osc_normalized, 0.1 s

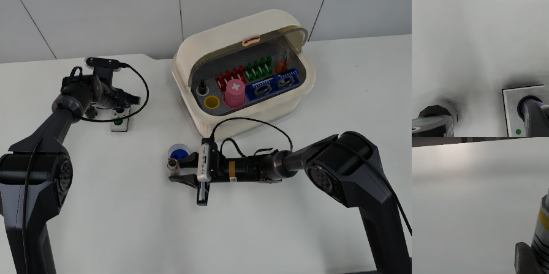R 317 83 81, 17 95 -26, 98 -18 -1, 29. L 541 229 76, 43 -10 -90, -23 -97 0, 16. Camera 9 43 896, 43 -5 -90, -11 -99 0

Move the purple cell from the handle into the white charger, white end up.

[0.000, 0.000, 0.000, 0.000, 0.000, 0.000, 0.62, 0.000, 0.000, 0.000, 0.000, 0.000, 0.000, 0.78]
